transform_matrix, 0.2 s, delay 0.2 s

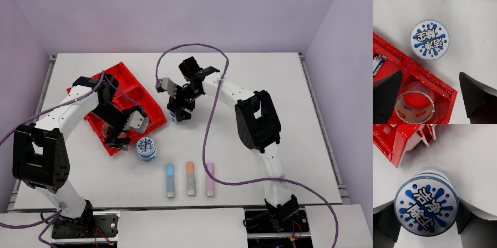R 414 2 37, 4 59 -81, 99 -10 -2, 66. L 269 164 109, -18 -56 -81, -95 31 -1, 86. Camera -180 -4 953, 50 -2 -86, -3 -100 1
right matrix: 0.097 0.994 0.044 0.414 0.803 -0.104 0.586 0.002 0.587 -0.022 -0.809 0.037; gripper: 0.066
left matrix: -0.254 -0.951 -0.178 0.269 -0.768 0.310 -0.560 0.164 0.587 -0.006 -0.809 0.109; gripper: 0.086

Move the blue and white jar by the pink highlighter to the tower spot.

right matrix: 0.090 0.995 0.039 0.414 0.804 -0.095 0.587 0.002 0.588 -0.021 -0.809 0.040; gripper: 0.086
left matrix: -0.257 -0.950 -0.178 0.270 -0.769 0.313 -0.557 0.165 0.585 -0.006 -0.811 0.109
